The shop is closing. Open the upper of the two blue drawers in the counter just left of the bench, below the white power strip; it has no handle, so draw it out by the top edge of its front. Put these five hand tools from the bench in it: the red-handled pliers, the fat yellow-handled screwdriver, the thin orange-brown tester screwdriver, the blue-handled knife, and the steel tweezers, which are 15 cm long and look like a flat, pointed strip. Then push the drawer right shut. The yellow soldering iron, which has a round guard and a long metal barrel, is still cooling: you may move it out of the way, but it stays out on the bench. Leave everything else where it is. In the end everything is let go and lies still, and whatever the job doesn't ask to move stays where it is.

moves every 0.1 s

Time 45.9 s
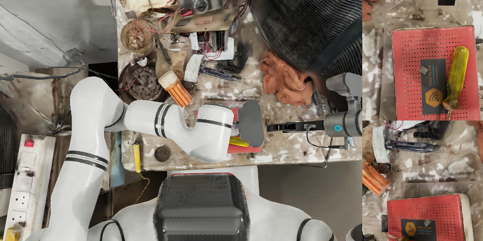C580 R547684264439579501579561498059e618586226 L504684259498600502496502400047e453610267

L549508494498520499500
L535518494499514499500
L517523497499507500500
L507523497
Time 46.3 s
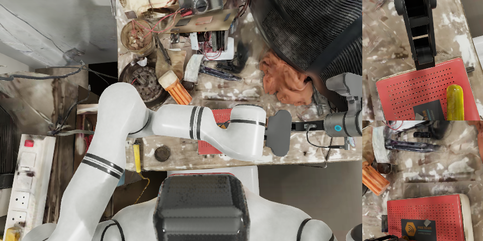C580 R547684264439579501579561498059e618586226 L516691258500600500479500402047e463610265

L500514498e500499501
L500505498e499494502
L501499502
hold
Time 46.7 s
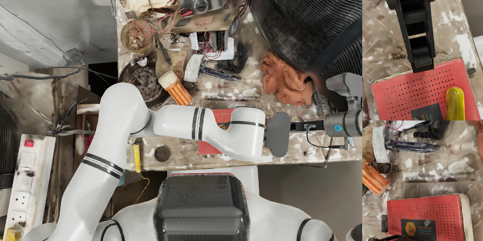C580 R547684264439579501579561498059e618586226 L516693257500600500479500402047e464610265

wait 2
L499509501501500500494
L498517501501500500494
L499519499500500500495
L500516498e500500500
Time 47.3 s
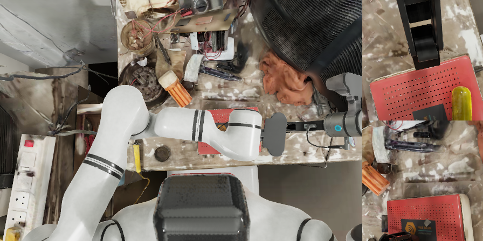C580 R547684264439579501579561498059e618586226 L516699258500600501479501402041e463612264

L500514498e500497501
L500512501
L500508501500500500490
L500504498499500500490
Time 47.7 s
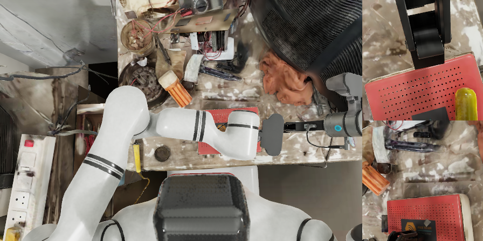C580 R547684264439579501579561498059e618586226 L515703258500600501479501402035e463612264

L501502498499501500463e501492502
L500501499500501500468e502489503
L500499501500500500476
L500499500500500500476
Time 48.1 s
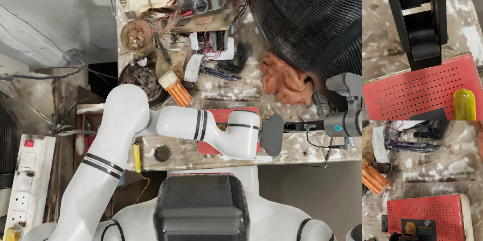C580 R547684264439579501579561498059e618586226 L515704257500600500479500402024e464609265

L500500500500500500476
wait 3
L497487500
L493474500
L477470502502492500490
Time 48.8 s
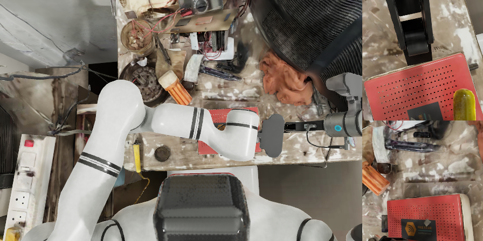C580 R547684264439579501579561498060e618586226 L514699257500600500478500402024e463607266

L461473503503484502490
L445483503503478503490
L438491503504474503490
L432496502504473504490
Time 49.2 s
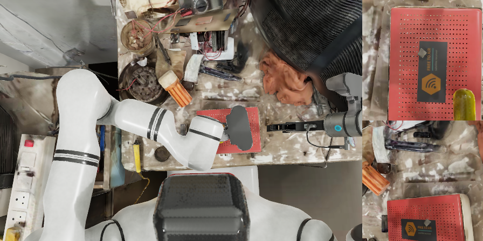C580 R547684264439579501579561498060e618586226 L495691256496600504509504400024e447603270

L433496503504473503490
L433496502504473503490
L432496502504472503490e443507487
L433496501503472503490e442507481
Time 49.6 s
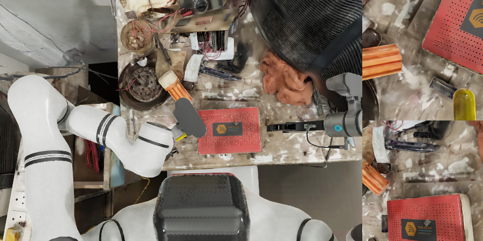C580 R547684264439579501579561498060e618586226 L465689256490599507551511415024e423604267

L432496499503471504490
L432496499502471505490
L432496499500471505490
L431497499500471504490
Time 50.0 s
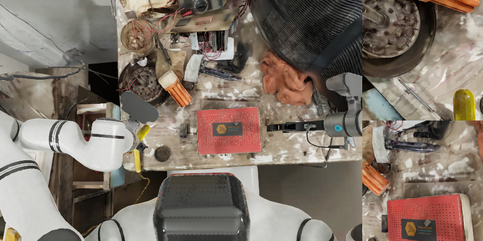C580 R547684264439579501579561498060e618586226 L439688256483598503580516442024e401601255

L431498498502471504490e449488449
L430498497505471504490e455488442
L430499496506472504490
L431501495506472504490
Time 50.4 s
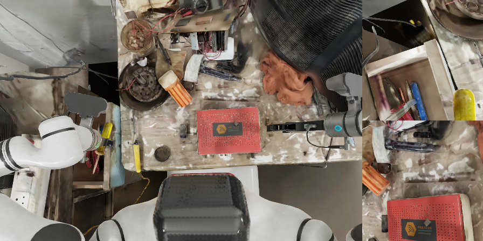C580 R547684264439579501579561498060e618586226 L412687256478598502595522479024e384595234

L433502496505472505490
L452517496502482503490
L471532497501491502490
L490544496500496500490e501537489
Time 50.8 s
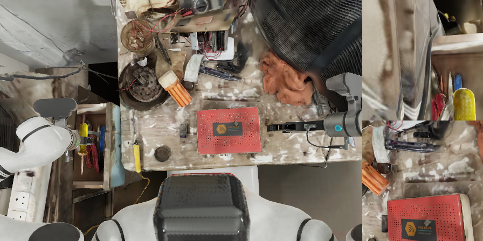C580 R547684264439579501579561498060e618586226 L394696255473596500596527502024e380596222

L498548498e504543492
L503551497
L503551498
L503544499
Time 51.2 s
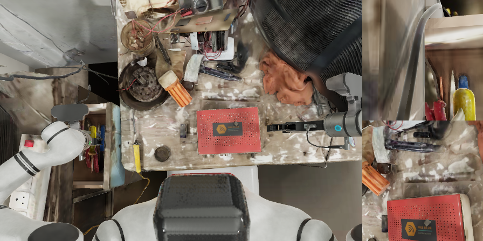C580 R547684264439579501579561498060e618586226 L393715255473596500596527503024e383610220

L504537499
L503526500
L504518499
L503509500500501499514e504510495
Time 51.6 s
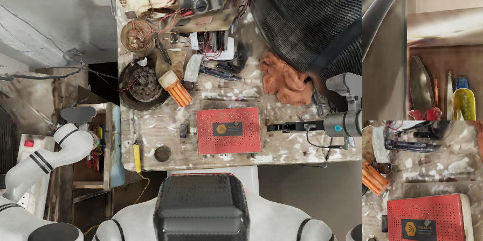C580 R547684264439579501579561498060e618586226 L393725255474596500596526503024e385617220

L502504499500501499513e502506495
L501501498500499500511
L501501498
hold
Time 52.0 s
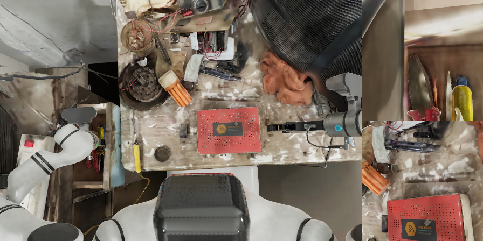C580 R547684264439579501579561498060e618586226 L393725255474597500596526503035e385618219

hold
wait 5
L500488500
L500475500
L498456502
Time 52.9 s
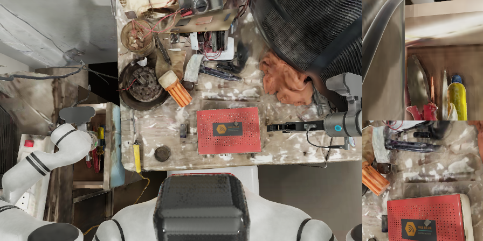C580 R547684264439579501579561498060e618586226 L395718255475597500597525503035e384614219

L498444501
L501438505500501499473
L505438507500501497473
L521455507500500502474e502489520
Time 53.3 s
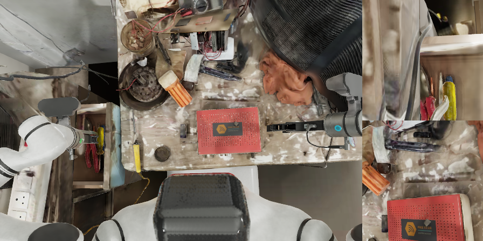C580 R547684264439579501579561498060e618586226 L398695256476597499597524504006e382602223

L534472502500500508489e516518543
L554490502500503509500
L559497502500503511500
L549511503500504511500
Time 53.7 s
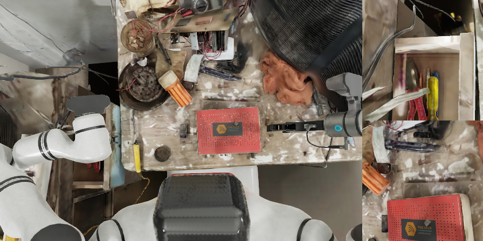C580 R547684264439579501579561498060e618586226 L416691256461592499592539505000e395613244

L533523503499505511500
L511528501499502509500e534514521
L498529501500501507500e517505510
L482516502500500504500
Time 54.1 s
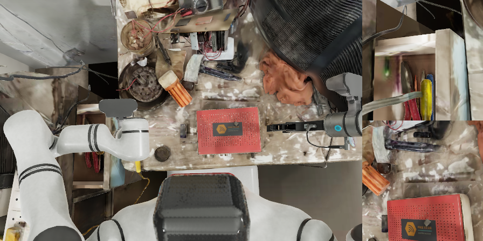C580 R547684264439579501579561498060e618586226 L418702256450587499587550502000e407620253

L477506500
L461499500
L449498499
L446497498501499503500
